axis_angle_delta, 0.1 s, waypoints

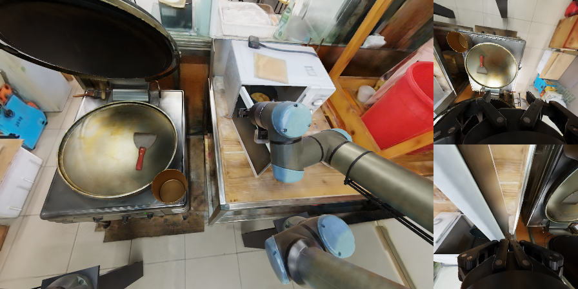R 461 -268 262, 68 -9 -73, 13 99 0, 0. L 380 457 419, 47 -2 -88, 1 100 -2, 88. Camera 76 6 763, 46 -21 -87, -22 -97 11

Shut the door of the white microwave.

right position: 0.1 -1.5 0.0; rotation: 0.09 0.73 0.68 1.8; gripper: 0.0
